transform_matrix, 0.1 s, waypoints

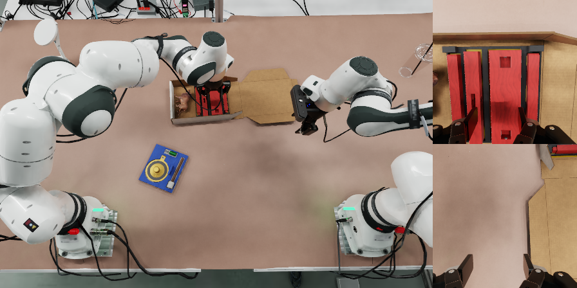R 320 -284 138, -2 25 -97, 100 7 -1, 70. L 491 36 57, -1 2 -100, 8 -100 -2, 57. Camera -91 14 1037, 34 1 -94, 0 -100 -1
right matrix: -0.070 0.997 -0.024 0.320 0.964 0.074 0.255 -0.284 0.256 -0.005 -0.967 0.138; gripper: 0.070
left matrix: 0.997 0.082 -0.005 0.491 0.082 -0.996 0.017 0.036 -0.004 -0.018 -1.000 0.057; gripper: 0.057

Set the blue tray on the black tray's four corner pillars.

right matrix: -0.070 0.997 -0.028 0.320 0.962 0.075 0.261 -0.284 0.263 -0.009 -0.965 0.138
left matrix: 0.997 0.081 0.002 0.431 0.081 -0.997 0.000 0.066 0.002 0.000 -1.000 0.097; gripper: 0.056
